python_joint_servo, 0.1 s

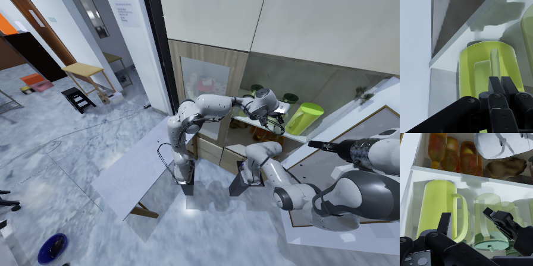R joints 9 -92 5 -92 -18 39 7, -164 -380 661, 62 -16 -76, 26 97 0, 89. L joints -71 4 -7 -104 -7 152 15, 154 -423 495, 9 -70 -71, 100 5 7, 7. Camera -454 136 1104, 63 2 -78, 2 -100 -1
right.servo_j([0.162, -1.598, 0.088, -1.610, -0.320, 0.681, 0.114])
right.gripper.move(0.089)
left.servo_j([-1.237, 0.062, -0.120, -1.813, -0.126, 2.654, 0.261])
left.gripper.move(0.007)

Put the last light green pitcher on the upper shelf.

left.servo_j([-1.226, 0.145, -0.125, -1.751, -0.165, 2.651, 0.335])
left.gripper.move(0.000)
